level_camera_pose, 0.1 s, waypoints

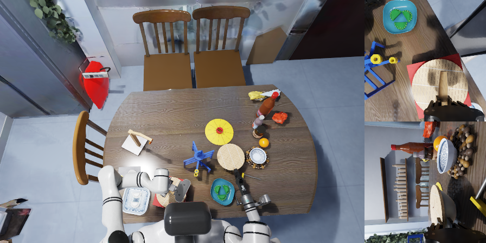R 283 1236 246, -25 11 96, 3 99 -10, 18. L -94 1145 141, 0 100 1, -47 0 -88, 19. Camera 1302, -2 91 41, 100 2 0
R571809312475511596503599490018 L477786285500600501453500412019

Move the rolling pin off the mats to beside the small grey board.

R572809308474511596503599489018 L469786290500600500453500412006
